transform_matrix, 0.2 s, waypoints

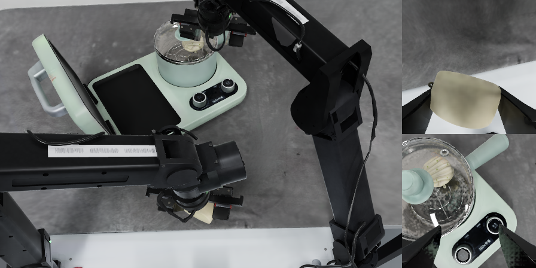R 436 -56 205, 44 -2 -90, -21 -98 -8, 57. L 91 -11 95, 11 -11 -99, -21 -97 8, 58. Camera -158 -13 752, 54 -1 -84, -4 -100 -1
right matrix: 0.874 -0.206 0.439 0.436 -0.218 -0.976 -0.022 -0.056 0.433 -0.076 -0.898 0.205; gripper: 0.057
left matrix: 0.971 -0.213 0.112 0.091 -0.201 -0.973 -0.109 -0.011 0.132 0.083 -0.988 0.095; gripper: 0.058

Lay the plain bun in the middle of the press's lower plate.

right matrix: 0.874 -0.208 0.439 0.436 -0.220 -0.975 -0.024 -0.056 0.433 -0.076 -0.898 0.206
left matrix: 0.964 -0.239 0.114 0.097 -0.227 -0.968 -0.109 -0.008 0.137 0.079 -0.987 0.096; gripper: 0.044
